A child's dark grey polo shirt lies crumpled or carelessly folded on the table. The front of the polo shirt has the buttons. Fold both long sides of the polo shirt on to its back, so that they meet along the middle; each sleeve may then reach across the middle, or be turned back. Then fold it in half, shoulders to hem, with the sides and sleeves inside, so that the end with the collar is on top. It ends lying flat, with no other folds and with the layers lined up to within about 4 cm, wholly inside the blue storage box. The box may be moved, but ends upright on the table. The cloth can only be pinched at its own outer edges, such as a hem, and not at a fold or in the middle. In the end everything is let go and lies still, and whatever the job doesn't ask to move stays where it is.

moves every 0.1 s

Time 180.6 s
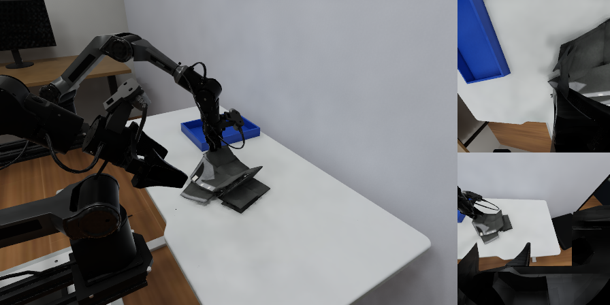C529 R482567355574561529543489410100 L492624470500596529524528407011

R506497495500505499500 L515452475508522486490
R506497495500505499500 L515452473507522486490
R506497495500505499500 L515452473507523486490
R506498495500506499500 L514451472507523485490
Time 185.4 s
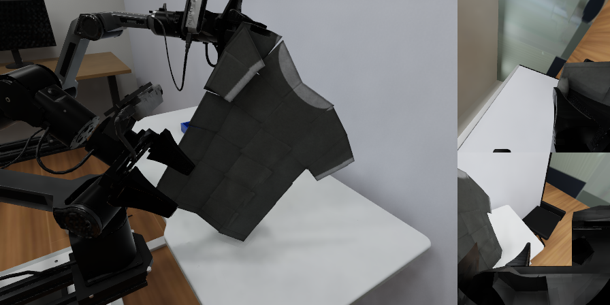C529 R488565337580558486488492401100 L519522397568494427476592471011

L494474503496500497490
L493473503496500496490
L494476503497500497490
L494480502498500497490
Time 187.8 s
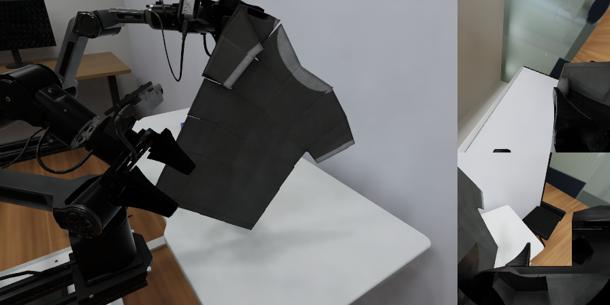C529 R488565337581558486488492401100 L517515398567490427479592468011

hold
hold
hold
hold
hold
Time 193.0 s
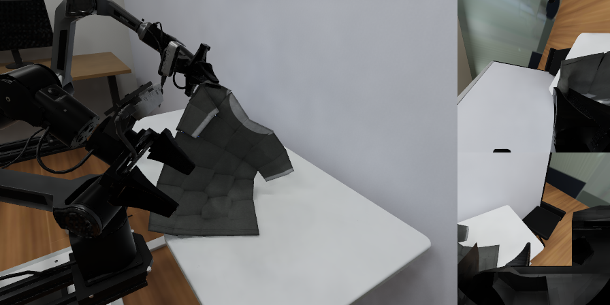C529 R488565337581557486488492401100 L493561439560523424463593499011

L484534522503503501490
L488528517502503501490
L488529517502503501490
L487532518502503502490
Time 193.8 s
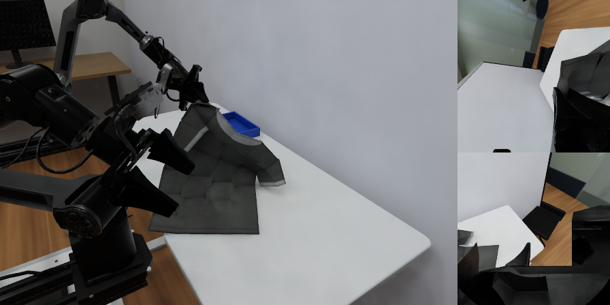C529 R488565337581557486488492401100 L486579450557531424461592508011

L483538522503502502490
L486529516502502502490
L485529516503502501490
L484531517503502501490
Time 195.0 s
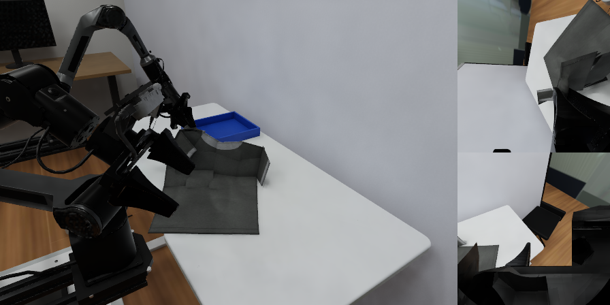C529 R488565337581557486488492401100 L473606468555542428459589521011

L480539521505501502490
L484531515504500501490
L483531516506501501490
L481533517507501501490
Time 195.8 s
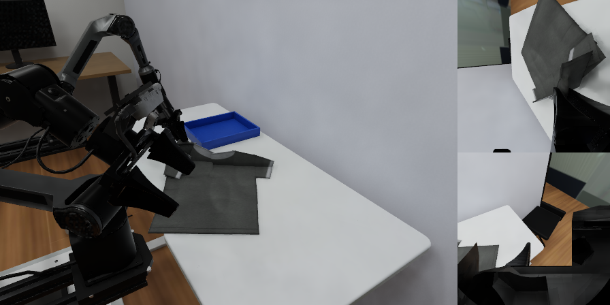C529 R488565337581557486488492401100 L464625482554557438459582539011

L482526513509502502490
L483522510507502502490
L485520509506502501490
L485519509506502501490
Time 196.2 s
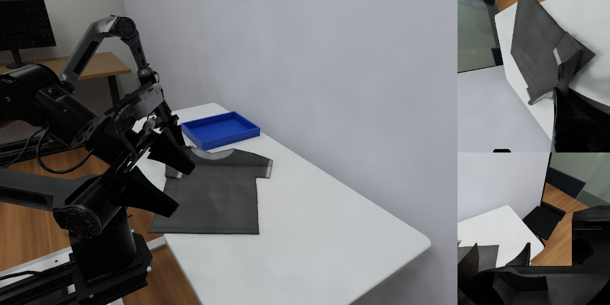C529 R488565337581557486488492401100 L460631486553563443460578549011

L486518508506502502490
L488515506504501502490
L489514504503500502490
L489513503502500502490
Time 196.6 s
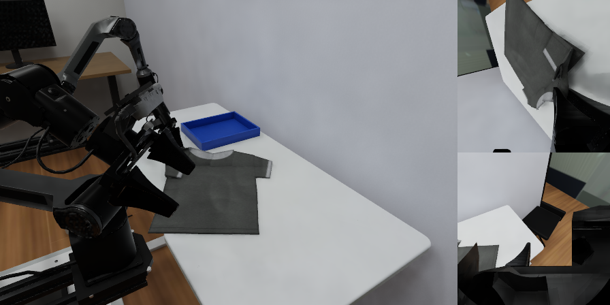C529 R488565337581557486488492401100 L458634488552566446461575554011

L490513503502500502490
L490512504503501502490
L491511503
L492509501
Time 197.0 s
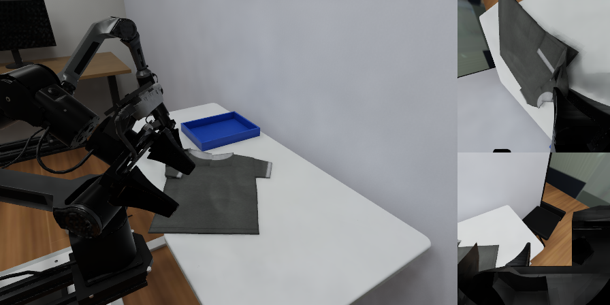C529 R488565337581557486488492401100 L457636490551569448461572557011

L492507499
L493506499
L493506499
L495505499
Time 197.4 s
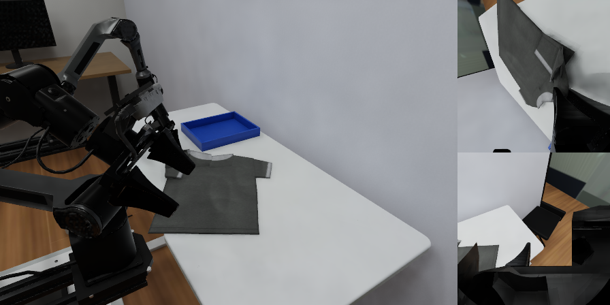C529 R488565337581557486488492401100 L456637490550569448460572557011

L496503498
L498501499
hold
hold
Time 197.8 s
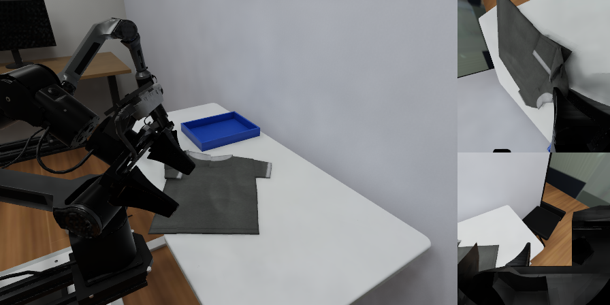C529 R488565337581557486488492401100 L455638490550569447460572557011

hold
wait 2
L503505505506502501490
L505509510512504502490
L505507508511504501490
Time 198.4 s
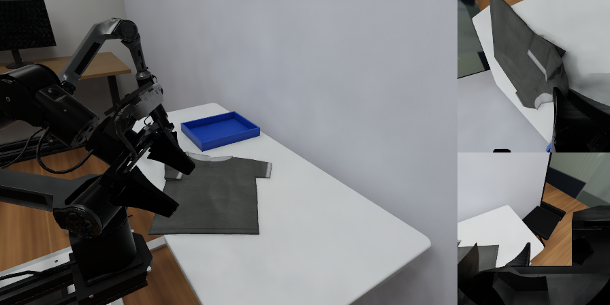C529 R488565337581557486488492401100 L454640491547573451458568561011

L507506509511505500490
L510504510512505499490
L512503511512505499490
L510501509510504499490
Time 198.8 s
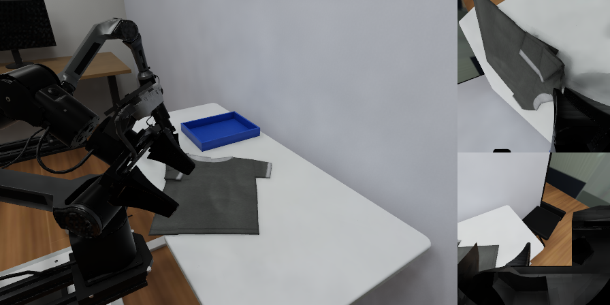C529 R488565337581557486488492401100 L455642492545577455461562568011

L509502510510503500490
L508504512511504500490
L508506513512504501490
L506508514513504502490
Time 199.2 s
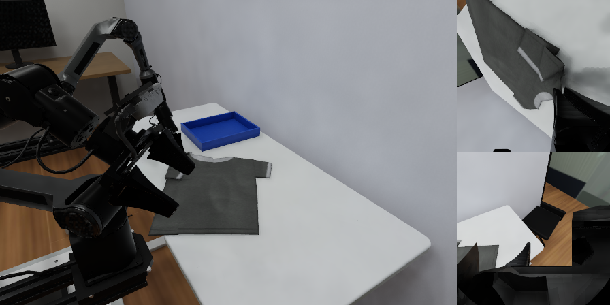C529 R488565337581557486488492401100 L458642493544579457463559572011

L503508514512503502490
L500509513511502503490
L498509512509502503490
L497509511508502503490
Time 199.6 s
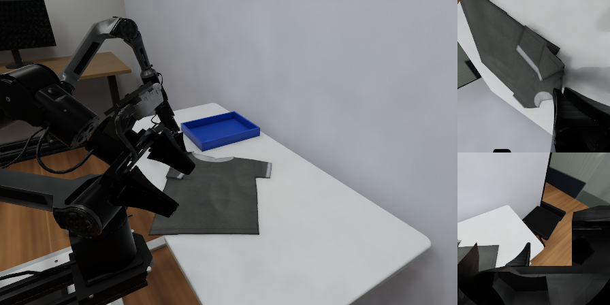C529 R488565337581557486488492401100 L460641494544580460464557574011

L497509511508501503490
L496509510508502503490
L496509510507502503490
L496509510507501503490
L496509510507501503490
L496509510507501503490
L496509510507501503490
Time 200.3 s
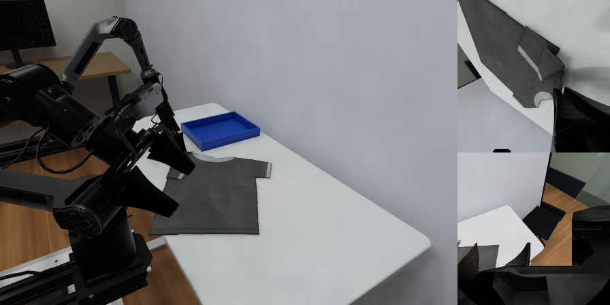C529 R488565337581557486488492401100 L460642494544581461465556575011

L496509510507501503490
L496509510507501503490
R506498505501496501500 L496509509507501503540
R511496509501493503500 L496509509507501503540
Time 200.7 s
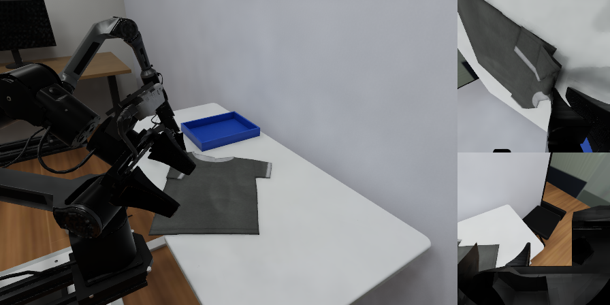C529 R489565337580559487490492401100 L458643496542583464463552577030

R519492516502488505500 L496503508509496500540
R525488521502484506500 L500492502507490496520
R529488526502482507500 L500483501507484496506
R530489528501482507500 L501477504507480498500
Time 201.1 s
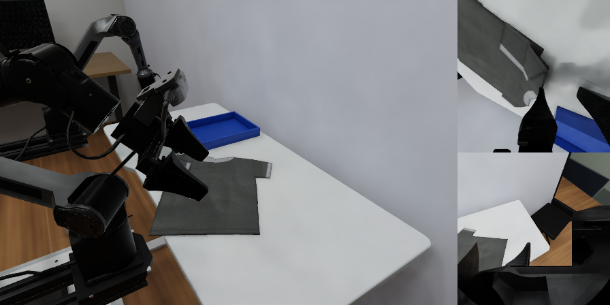C529 R497562344575566502507494400100 L456643498544587477454544577060

R529493531500483507500 L501474506504478500500
R529495534500483507500 L501474508502478501500
R520497521500491504500 L502480505501485500500
R519499521499492504500 L503483506500485501500
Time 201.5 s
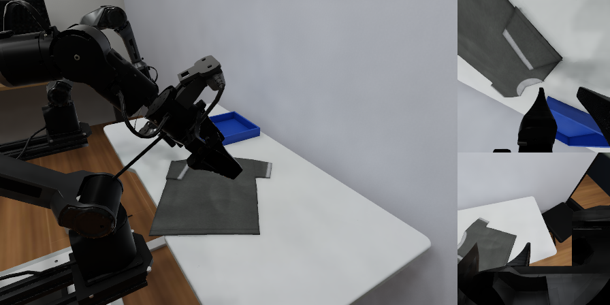C529 R505561354568572515525496403100 L454638500544589490438538568060

R520501528499490505500 L503483508500483503500
R518501525499491504500 L504485507500485502500
R518502527499490504500 L505487509502484503500
R518504530499489504500 L507488511503484504500
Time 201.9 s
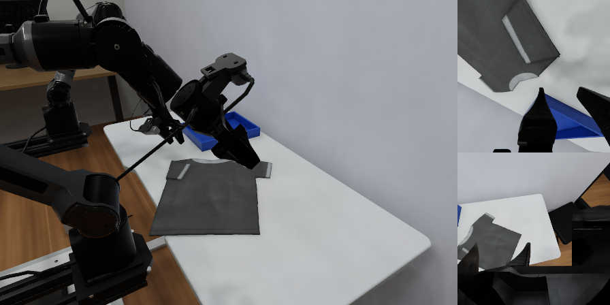C529 R511562362561577520536496407100 L453636502539592498425533558060

R515504529499490504500 L509488511503485503500
R513507533499489504500 L512488513504484502500
R513509536498489505500 L513489514505484502500
R511508532499490504500 L514489513505486501500
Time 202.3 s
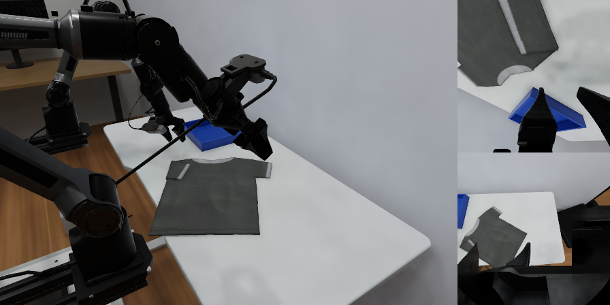C529 R515565373553581526548497412100 L453635505531595508415524546060

R510509533499491504500 L514490514505484500500
R509512536499490504500 L513491515504482499500
R507510533499491503500 L513491513504485499500
R505512534499491503500 L513493514503484498500
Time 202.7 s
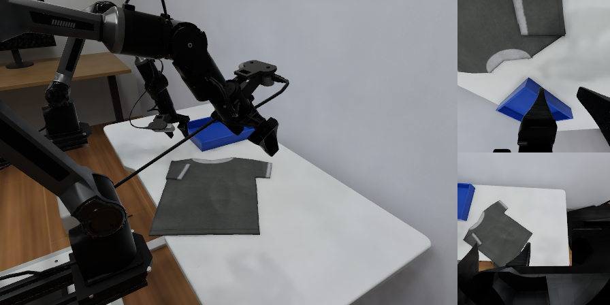C529 R518570384545585528557497418100 L455633510526595518407519532060

R504514537499490504500 L513494515503483498500
R503513533499491504500 L512495513502484497500
R501515533499492503500 L512495515503483497500
R498517535498491503500 L512495516503482497500
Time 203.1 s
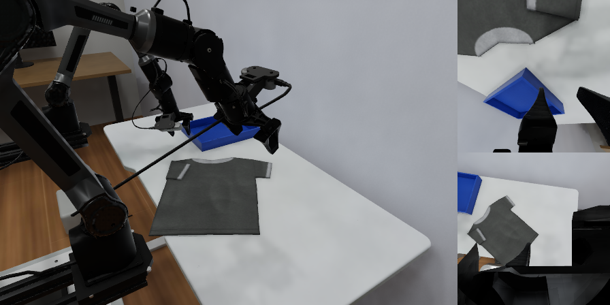C529 R518576395537588531565499424100 L456633515521594526403517515060

R497515531498492503500 L512495515503484497500
R496516531498493503500 L512494516501485497500
R495518532498492503500 L513494517499484497500
R495516529499493502500 L512494516498485498500
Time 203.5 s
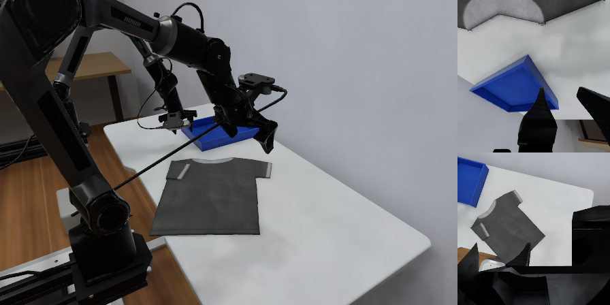C529 R517583405531590531572499431100 L458633520516594531401517498060

R494518530498493502500 L510495517496485499500
R492520532498492503500 L509495517493484500500
R492517528498493502500 L509496514493486500500
R490519527498493502500 L510495515491486500500
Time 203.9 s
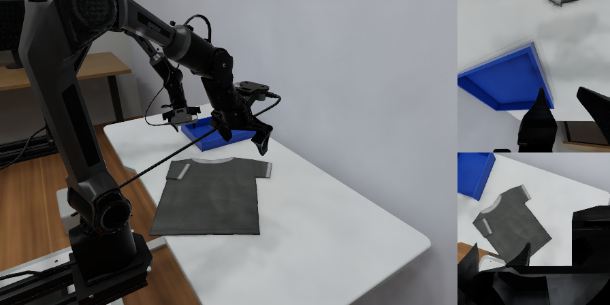C529 R514590415525592530578499438100 L460632524508596528403514481060

R487521528498493502500 L510495516489486500500
R488519525498494502500 L509495515490488499500
R487520525498493502500 L509495515489488498500
R487520524498493502500 L509495516489488498500
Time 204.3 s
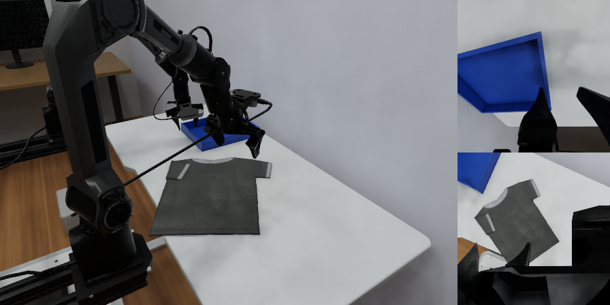C529 R510596422520594529582500443100 L461632528503598519406509468060

R487519523498494502500 L510494515490489498500
R491512516499496501500 L509494511493493498500
R492509513499497501500 L509495510494494498500
R493508512500497501500 L509495509495495498500
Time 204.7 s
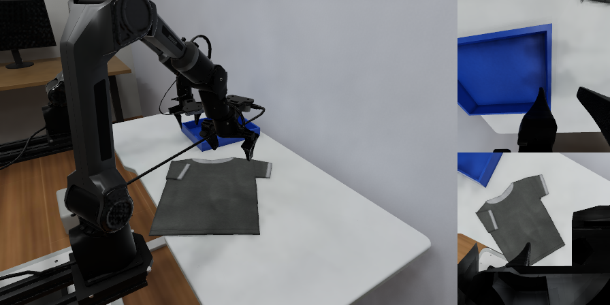C529 R506603428517595527586500449100 L462632532500600508410504457060

R493508511500497501500 L508495510495494498500
R494507510 L508494509496495497500
R494505509500498500500 L508494509497496497500
R495504508500498500500 L508494508498496497500
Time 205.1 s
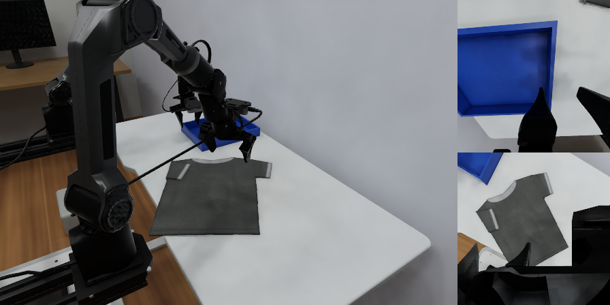C529 R505606431515595527587500451100 L462632533500600503412501453060

R496504508 L508494508498496497500
R496504507500499501500 L507495508498496497500
R496504507499499501500 L507495508498497497500
R497502505 L507495507499498497500
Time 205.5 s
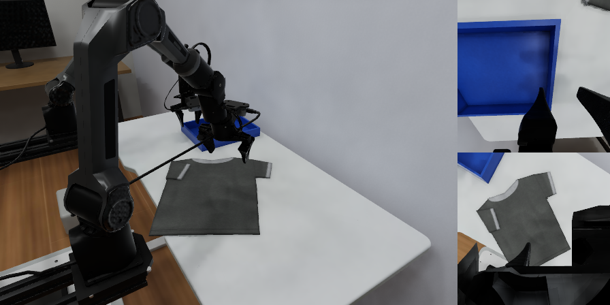C529 R504608433514595527588500453100 L463632535499600500413499450060

R498500502 L507494506500498497500
R498499499 L507494505501499497500
R498499499 L507494505501499497500
R498499499 L507495505501499497500
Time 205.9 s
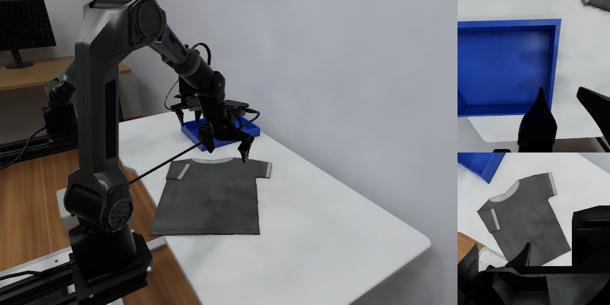C529 R504608434514595527588500453100 L463632535499600499413499450060

R498499498 L507495505501499497500
R498499498 L506495504
R498499499 L504497503
R499499499 L503498502
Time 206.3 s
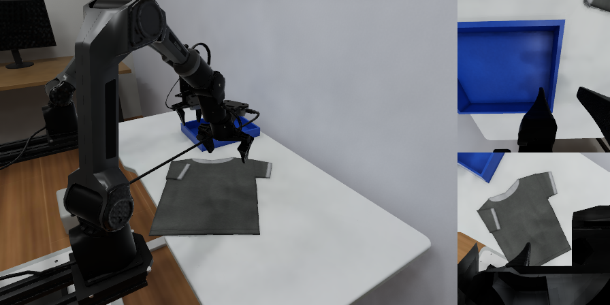C529 R503608433514596526588500453100 L464631536501600499414501449060

L502498501
hold
hold
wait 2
R492505509499498500460
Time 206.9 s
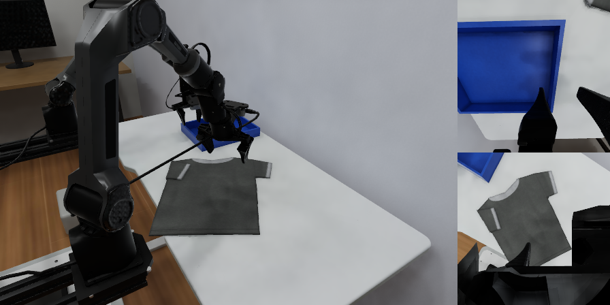C529 R503608434514596526588500453093 L464631536501600499414501449060

R483512517498497501460
R476519524496496501460
R474525525495495502470
R474527525494495502482
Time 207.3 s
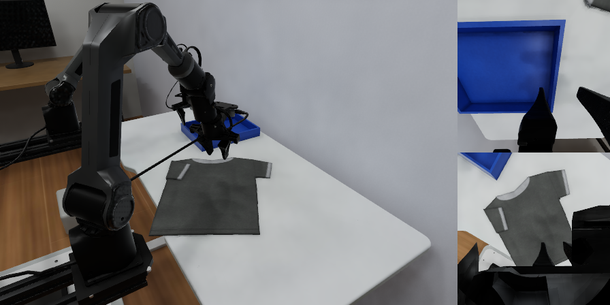C529 R495613442511596524590501457039 L464631536501600499414501449060

R483520516496496501494
R483519515496497500500
R481521518495496500500
R477524523494496500500
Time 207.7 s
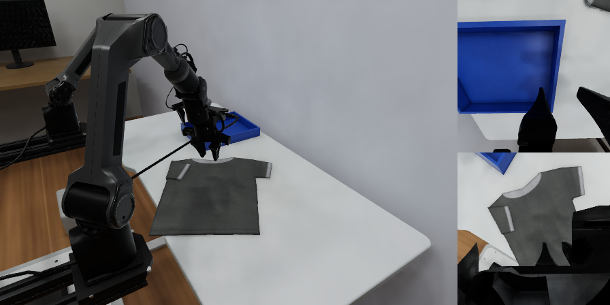C529 R489618448509597521592500461036 L464631536501600499414501449060

R482519516495496500500
R482520516496496500500
R481521518495496499500
R477525523495496499500
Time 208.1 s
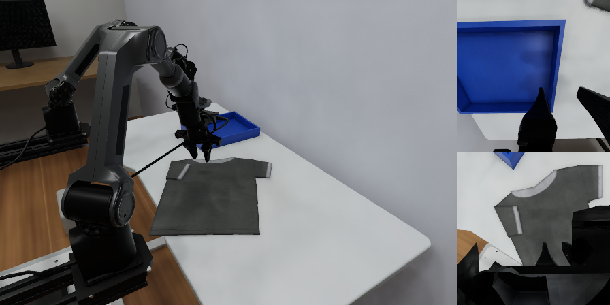C529 R483623454508598518593499464036 L464631536501600499414501449060

R483519515496497499500
R482519515496497499500
R481521518495496499500
R478524522494496499500
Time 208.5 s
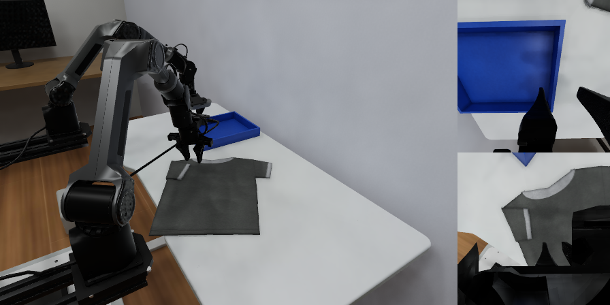C529 R474630462508599514595497468036 L464631536501600500414501449060

R484519514495497499500
R484521513495497498500
R483524515495496498500
R483526517495496498500
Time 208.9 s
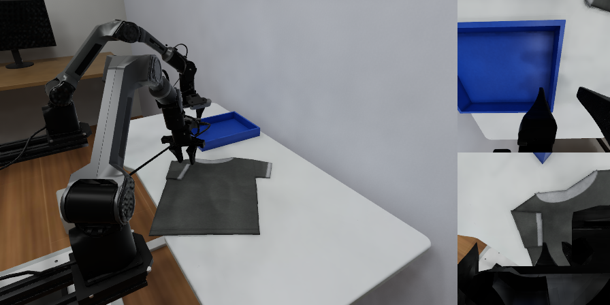C529 R468636469508599511596495472036 L464631536501600500414501449060

R486527512495496498500
R489526507495497498500
R493524505496497498500
R497520503497498498500
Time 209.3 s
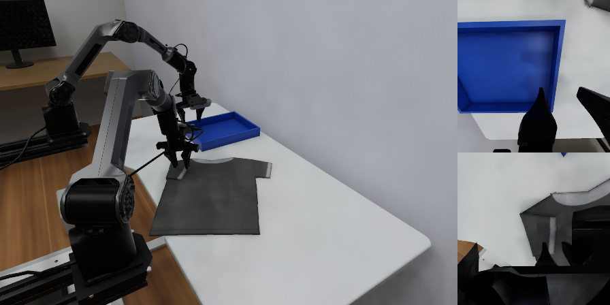C529 R463643472509599508597493477036 L464631536501600500414501449060

R500514501498499498500
R501512499
R502512499
R502513498
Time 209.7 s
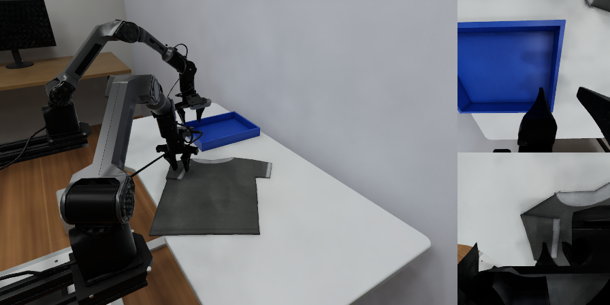C529 R462646473509599507597492477036 L464631536501600500414501449060

R502514499
R501514499
R501513501
R501510501
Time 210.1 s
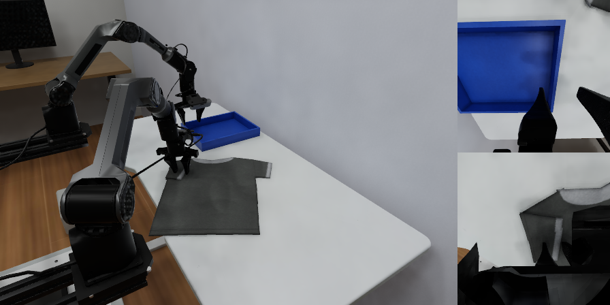C529 R462648473510599506597492477036 L464631536501600500414501449060

R501509501
R501509500
R501509499
R501509499
